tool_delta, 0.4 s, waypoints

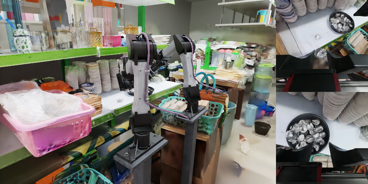R 77 326 1414, -65 65 40, 45 -10 89, 62. L -77 309 1070, -23 42 88, 94 -12 31, 43. Camera 434, 0 29 96, 100 0 0

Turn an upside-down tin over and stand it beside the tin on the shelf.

R488495525504497504499 L489463560506506513493
